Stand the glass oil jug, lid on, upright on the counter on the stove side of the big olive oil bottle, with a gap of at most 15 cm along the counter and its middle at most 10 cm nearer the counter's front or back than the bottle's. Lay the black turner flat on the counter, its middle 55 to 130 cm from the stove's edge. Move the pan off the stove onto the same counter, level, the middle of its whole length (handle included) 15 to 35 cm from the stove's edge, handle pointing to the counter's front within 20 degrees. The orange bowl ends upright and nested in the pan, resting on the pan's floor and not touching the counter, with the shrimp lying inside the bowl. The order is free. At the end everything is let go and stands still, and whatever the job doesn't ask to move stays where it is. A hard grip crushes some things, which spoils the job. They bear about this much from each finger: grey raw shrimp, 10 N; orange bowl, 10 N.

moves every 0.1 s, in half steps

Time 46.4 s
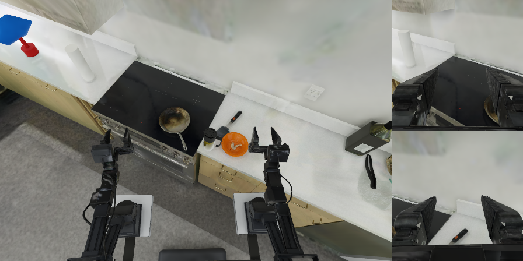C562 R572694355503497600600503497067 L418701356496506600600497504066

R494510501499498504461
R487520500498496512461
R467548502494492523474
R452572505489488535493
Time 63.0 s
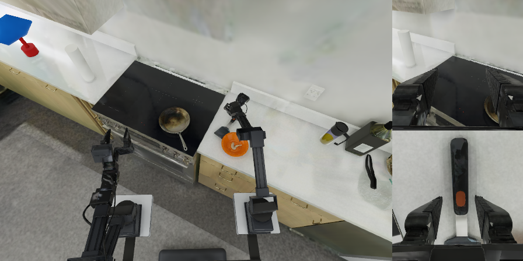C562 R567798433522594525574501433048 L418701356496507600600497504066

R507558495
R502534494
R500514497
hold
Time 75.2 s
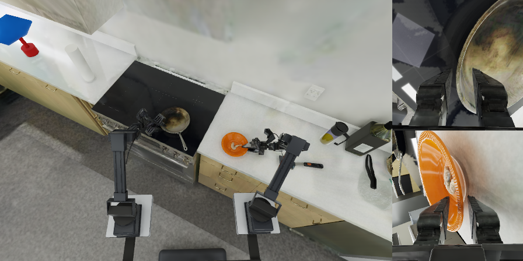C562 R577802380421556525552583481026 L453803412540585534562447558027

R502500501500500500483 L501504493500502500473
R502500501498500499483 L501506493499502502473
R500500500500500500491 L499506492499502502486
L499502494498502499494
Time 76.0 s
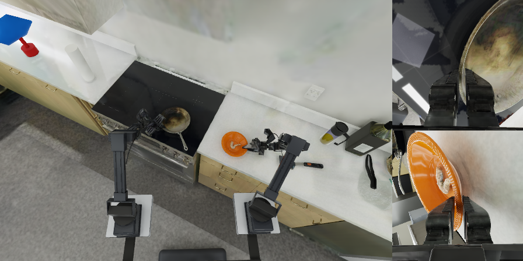C562 R577802379421556524552583481010 L453804412540585534563447557007

R502432501 L508448494
R503394505 L515424497500502500494
R520378501 L551426495506510499494
R538380492503498497500 L582432494508518499494
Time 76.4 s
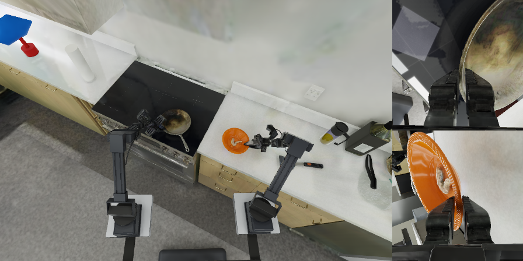C562 R576789379420555523552583480010 L454801407540587529564451559007

R577406472501500496500 L622444483510524498494
R613430460502502494500 L646452472510528498494
R627454451501504493500 L656456467510530498494
R626462456501502493500 L657454468511530496494
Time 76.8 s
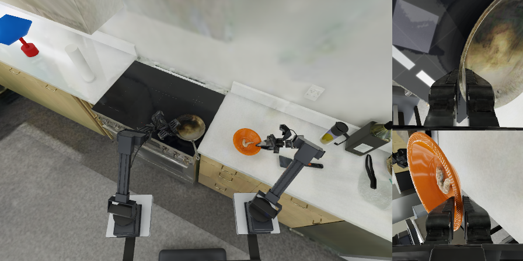C562 R592777371421557522553582479010 L478799397545587520574451546007

R596468470504502493500 L653456470509528495494
R569474484505500494500 L649458472508528496494
R541480497504500495500 L651460473508528496494
R523484503 L655466471507528495494
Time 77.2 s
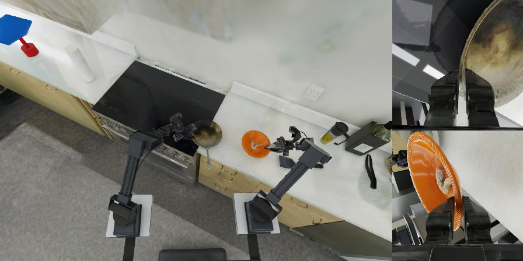C562 R601775367421557522554582480010 L502797388548587513581450530007

R516488505 L657476466507528495494
R515488507504502495500 L657478463507530495494
R516488508504502495500 L657476466507528495494
R516488508504502495500 L659474467505528494494
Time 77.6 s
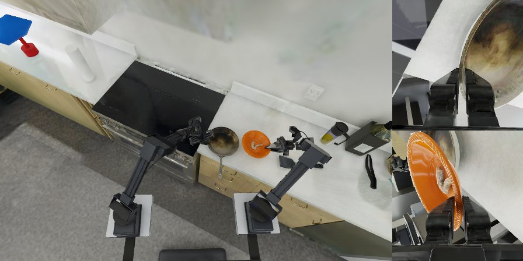C562 R602775367421558522554582480010 L527798378550587504585450515007

R515488507 L639474472505524494494
R510492503 L621472478505522494494
R505494504 L585488494505512494494
R502498501 L553504507505506494494
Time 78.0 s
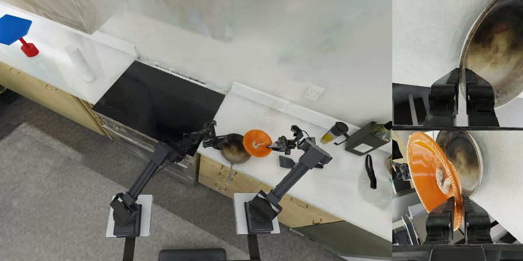C562 R603773368422558523555581481010 L543800370549587497587451504007

L529512518505500494494
L518510525506496492494
L514510521505496494494
L508510519504498495494
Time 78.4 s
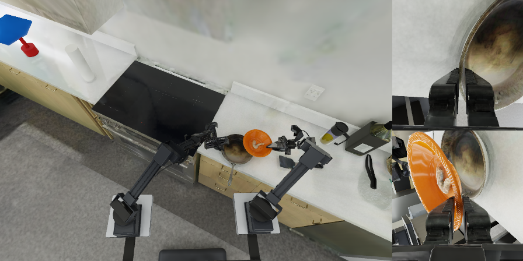C562 R603773368422558523555581481010 L545804371551586498586449505007

L506504518
L503504513
L500502510
L496504507
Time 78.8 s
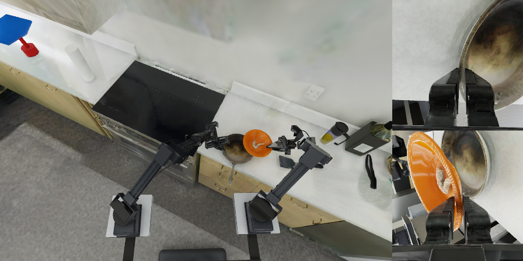C562 R603773368422558523555581481010 L546804372552585498585448504007

L498504509
L498504509
L496504507
L498502506
L498502506
L498502506503500500520
L498502506503500500520
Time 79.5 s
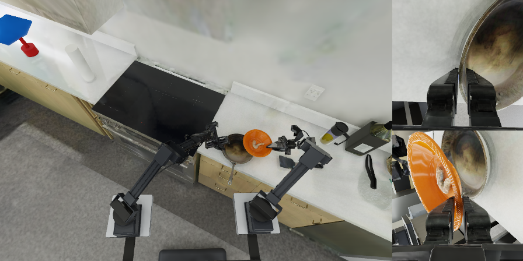C562 R603773368422558523555581481010 L546805372552585499585448504017

L496504505502498501515
L499496504
L499496504
L500494503
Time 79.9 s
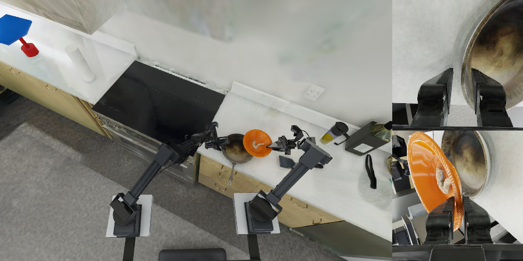C562 R603773368422558523555581481010 L546805373552586499585448503025

L500494503
L493486502
L489474501
R487508503 L475438503
R475516505500502497500 L462406508
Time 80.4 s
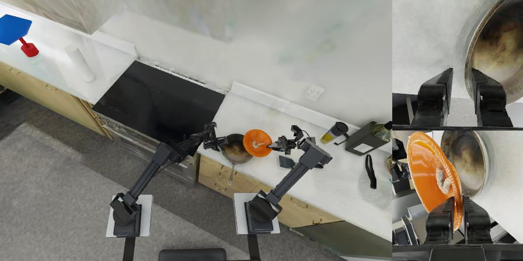C562 R604774368423559524556581480010 L543802371551586498586449505025

R444534511498500496500 L448380510504500495540
R415550516498498493500 L440368508504500495540
R397558519496496492500 L439370505503500497527
R394562517495496491500 L443380500501502498507
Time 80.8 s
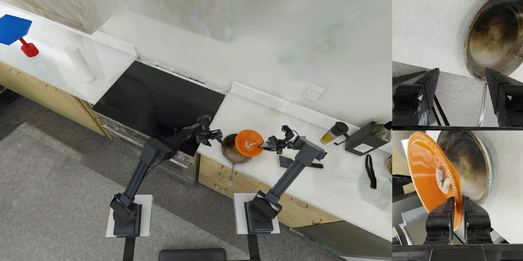C562 R592781372427563524560577479010 L532782373552586499585448505064

R413552509495496493500 L458410497
R433544503494498498500 L473436499
R459530493 L488464498
R475524487495498503500 L497478497
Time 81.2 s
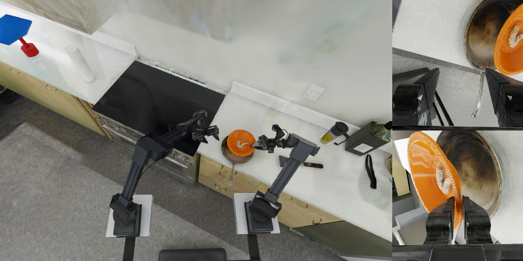C562 R584785374429566524563575479010 L527774372552585499585448505065

R483518486495498503500 L500486500
R483516486495496503500 L502484501
R483516486495496503500 L502484501
R483516486495496503500 L502484501
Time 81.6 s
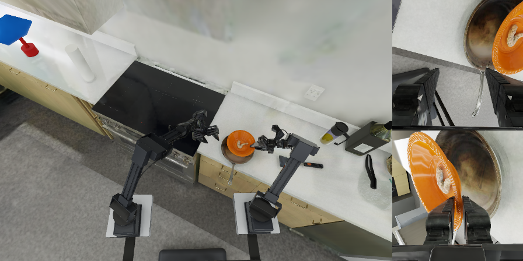C562 R584786374429566523562575479010 L527773372552585499585448505065

R486512489 L502490501
R489508491 L502494501
R494504495
hold
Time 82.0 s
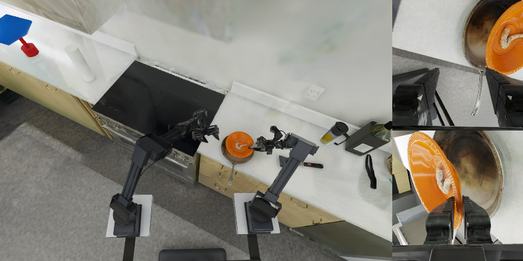C562 R582787373428566522562575478010 L527772373552585499585448504065

hold
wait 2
R500512500
R497526500
R496540502
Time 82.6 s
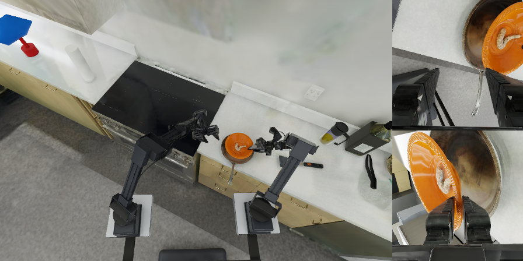C562 R581790372427565521562576478010 L527772373552585499585448504065

R498546506
R501540508
R506534512
R507526511
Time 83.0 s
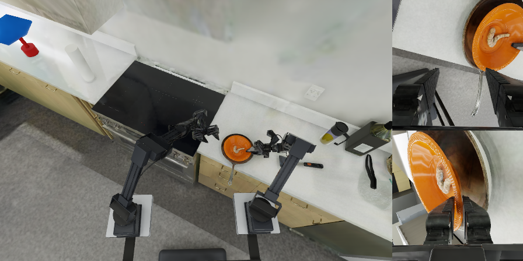C562 R580797371427565520561576478010 L527772373552585499585448504065

R507520511
R507510511
R506504512
R506500512
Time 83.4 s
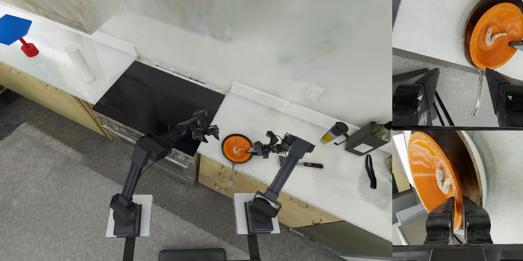C562 R580799371427565520561576478010 L527772373552585499585448504065

R506498512
R505500509
R507500511
R505500507
R503498505
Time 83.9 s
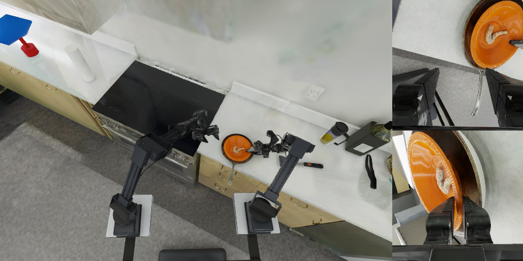C562 R581799372427566521562575478010 L527772373552585499585448504065

hold
hold
hold
R502500501501500498505
R502500501501500498505
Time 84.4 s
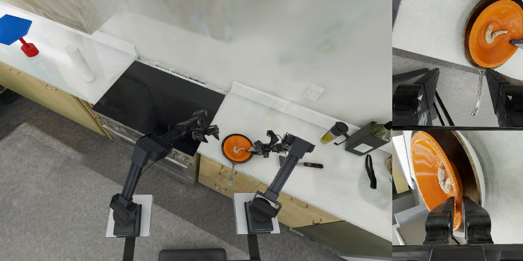C562 R581800372428566522562575478013 L527772373552585499585448504065

hold
hold
hold
hold
R511488496
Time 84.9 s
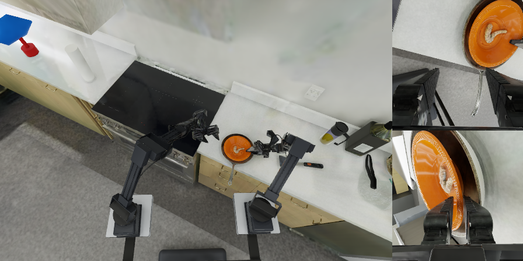C562 R581800372428566522562575478014 L527772373552585499585448504065

R522478492
R543458489
R564444485
R574426485500504500540
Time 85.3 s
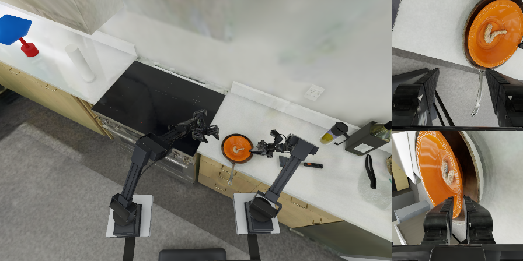C562 R585795370427565520562576479014 L527772373552585499585448504065

R574416485500504500540
R571396486501502498538
R568384486501502498519
R557404490503502497508
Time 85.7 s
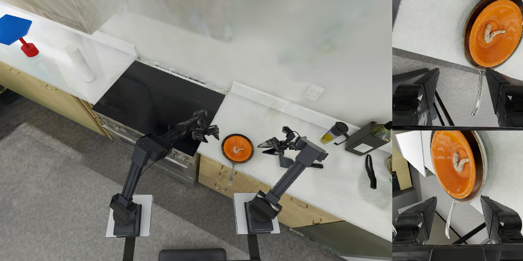C562 R597778367427565520561576479065 L527772373552585499585448504065

R543430494
R527460499
R516478500
R513486500
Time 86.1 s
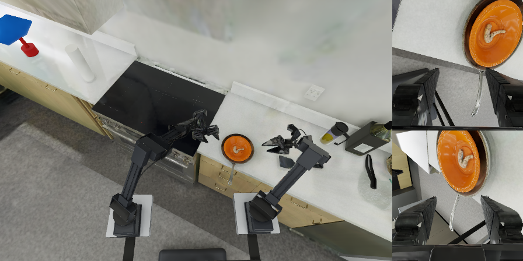C562 R600772366427565520562576479065 L527772373552585499585448504065

R512490502
R512490502
R513490503
R510492503
R506494502
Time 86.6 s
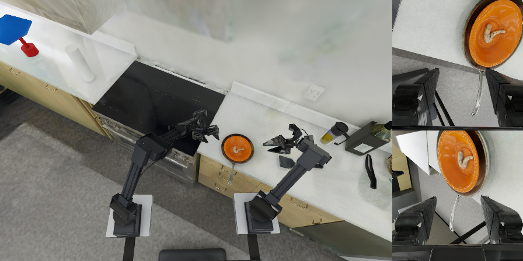C562 R601771367427565521562576479065 L527772373552585499585448504065

hold
hold
hold
hold
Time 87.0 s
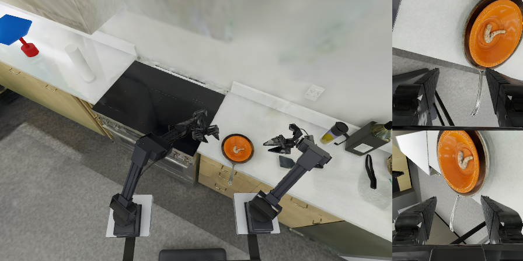C562 R601771367428566522562575479065 L527772373552585499585448504065

hold
hold
hold
hold
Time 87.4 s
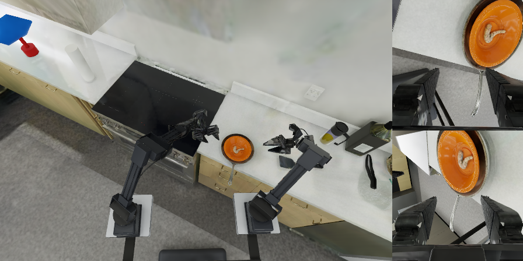C562 R601771367428566522562575479065 L527772373552585499585448504065

hold
hold
hold
hold
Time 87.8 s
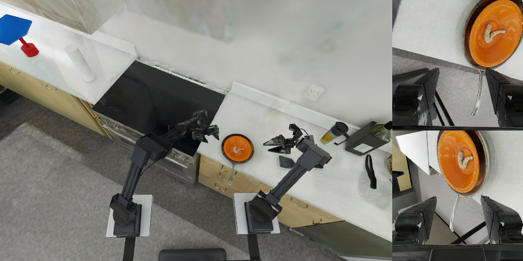C562 R601771367428566522562575479065 L527772373552585499585448504065

done
